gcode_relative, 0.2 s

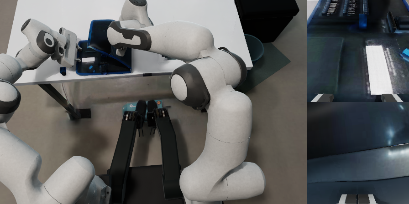R 658 70 130, 5 36 -93, 98 -18 -1, 2. L 686 310 23, -1 -53 -85, -100 2 0, 49. Camera 2 -49 983, 37 -2 -93, -8 -100 -1

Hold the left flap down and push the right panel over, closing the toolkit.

T1 G91 G1 X0.5 Y15.6 Z-16.9 A-2.8 B0.6 C0.0 S0.0
T2 G91 G1 X0.0 Y0.0 Z0.0 A0.0 B0.0 C0.0 S50.1
